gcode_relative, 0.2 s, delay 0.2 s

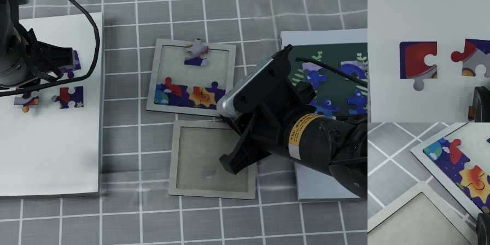R 319 -28 16, 54 55 -64, 71 -70 -1, 0. L 361 230 45, 28 2 -96, 7 -100 0, 8. Camera -25 19 711, 43 2 -90, 1 -100 -2

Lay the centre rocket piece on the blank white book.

T2 G91 G1 X0.1 Y0.1 Z-0.5 A0.0 B0.0 C0.0 S1.7
